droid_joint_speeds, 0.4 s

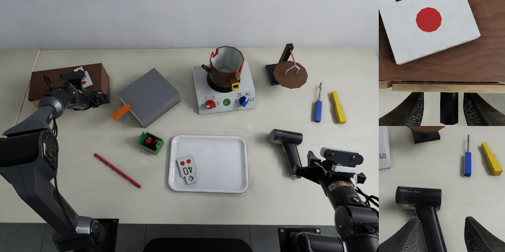R joints 3 39 -18 -1 23 2, 225 -325 176, 78 -7 -62, -10 -100 0, 45. L joints 10 114 -70 -6 26 7, 443 399 60, 43 8 -90, 19 -98 1, 40. Camera 0 -1 855, 41 5 -91, 5 -100 -3

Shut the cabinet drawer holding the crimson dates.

[0.00, 0.00, 0.00, 0.00, 0.00, 0.00, 0.53, 0.00, 0.00, 0.01, 0.00, -0.01, 0.00, 0.60]
